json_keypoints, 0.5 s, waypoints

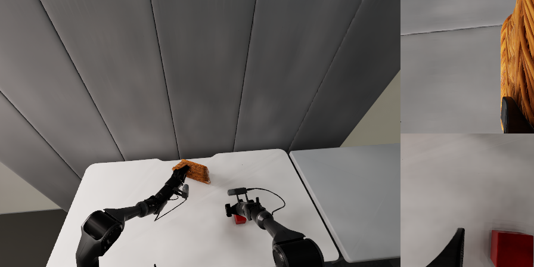R 312 -257 114, 48 8 -88, 11 -99 -2, 88. L 456 -24 250, 77 -64 2, 5 3 -100, 15. Camera -62 -65 1009, 70 -4 -71, -6 -100 -1
{"right": {"points": [255.2, -265.7, 219.6, 306.2, -203.1, 115.8, 318.4, -310.0, 113.1]}, "left": {"points": [364.3, 53.2, 247.8, 457.2, -23.2, 232.4, 455.3, -24.4, 267.6]}}

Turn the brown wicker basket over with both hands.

{"right": {"points": [238.1, -283.4, 223.9, 265.6, -226.9, 108.2, 271.4, -335.2, 107.5]}, "left": {"points": [368.2, 55.7, 243.7, 461.3, -20.4, 236.6, 460.7, -20.4, 256.6]}}
